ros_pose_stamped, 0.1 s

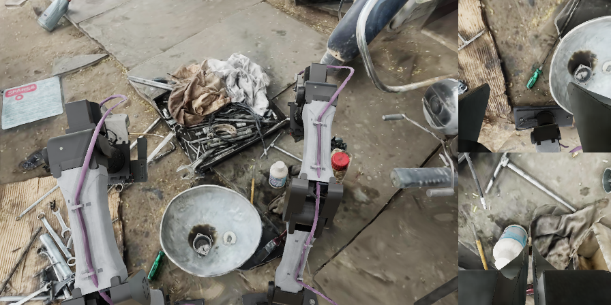R 424 -271 169, 42 -4 -91, -15 -99 -3, 3. L 282 201 253, 46 -2 -89, -3 -100 1, 87. Camera -87 -28 852, 57 -4 -82, -10 -99 -2
right_pose: {position: {x: 0.4241, y: -0.2714, z: 0.1689}, orientation: {x: 0.974, y: -0.077, z: 0.214, w: 0.001}}
right_gripper: {position: 0.0035}
left_pose: {position: {x: 0.2823, y: 0.2014, z: 0.2532}, orientation: {x: 0.971, y: -0.013, z: 0.239, w: 0.006}}
left_gripper: {position: 0.0870}

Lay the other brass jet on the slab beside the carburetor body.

right_pose: {position: {x: 0.4476, y: -0.3102, z: 0.1421}, orientation: {x: 0.955, y: -0.206, z: 0.212, w: 0.039}}
right_gripper: {position: 0.0000}
left_pose: {position: {x: 0.2824, y: 0.2015, z: 0.2535}, orientation: {x: 0.971, y: -0.012, z: 0.240, w: 0.006}}
